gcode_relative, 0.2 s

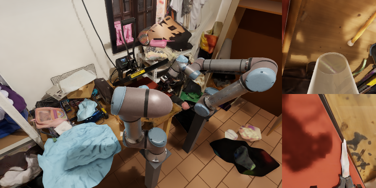R 288 -7 203, 22 44 -87, -89 46 1, 50. L 463 277 145, 70 28 -66, -32 95 6, 72. Camera -302 691 1018, 56 -47 -69, -64 -76 0

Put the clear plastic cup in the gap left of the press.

T1 G91 G1 X-1.3 Y8.0 Z-3.4 A0.2 B-0.2 C1.1 S49.6
T2 G91 G1 X25.0 Y16.9 Z-27.2 A-1.7 B2.0 C1.9 S45.6
